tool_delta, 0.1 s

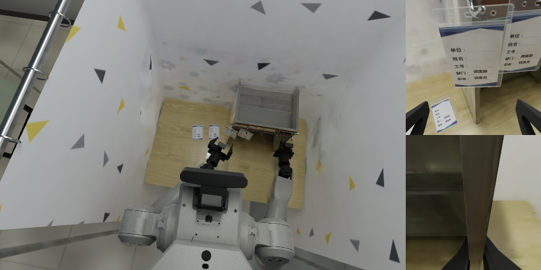R 496 1377 415, 15 34 93, 99 0 -16, 12. L 136 1282 385, 48 31 82, 86 3 -51, 89. Camera 1564, 1 95 32, 100 -1 0

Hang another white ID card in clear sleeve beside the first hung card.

R500500500500500500488 L505501494501503499501
